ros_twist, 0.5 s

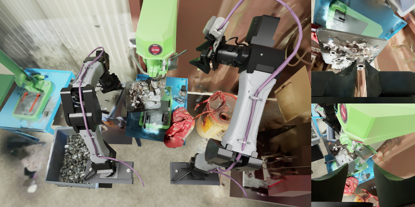R 330 -147 422, 54 79 -30, 84 -46 30, 52. L 415 186 91, 12 -9 -99, 91 42 7, 15. Camera -82 -18 831, 48 1 -88, 2 -100 0

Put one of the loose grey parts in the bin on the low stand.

right_twist: {linear: {x: 0.000, y: 0.000, z: 0.000}, angular: {x: 0.00, y: 0.00, z: 0.00}}
right_gripper: {position: 0.052}
left_twist: {linear: {x: -0.099, y: 0.091, z: -0.049}, angular: {x: 0.15, y: 0.11, z: -0.10}}
left_gripper: {position: 0.008}
